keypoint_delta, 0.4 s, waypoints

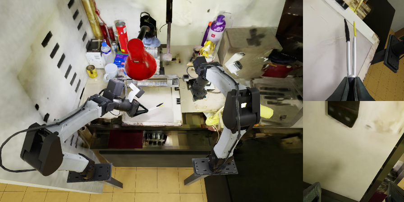R 217 751 514, -12 98 13, 30 16 -94, 72. L -44 679 376, 84 55 6, 41 -54 -73, 9. Camera 855, -2 85 53, 100 2 0

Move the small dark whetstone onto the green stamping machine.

R512538560573516477543489477 L480488516480528486491512479
